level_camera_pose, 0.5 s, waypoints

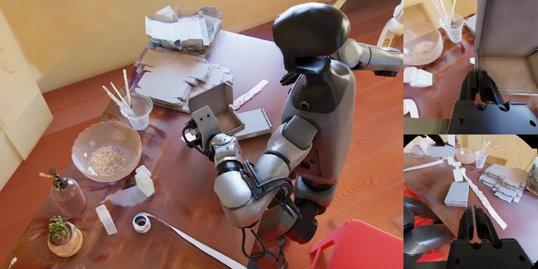R 254 901 853, -85 40 -33, -36 0 93, 4. L -8 860 618, -38 62 69, 86 -3 50, 5. Camera 1005, 0 81 59, 100 0 0
R564725463415540467464500593004 L498715405462562569586497550005

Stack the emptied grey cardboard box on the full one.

R564725463414540467464500593003 L526718433473562574594500535003
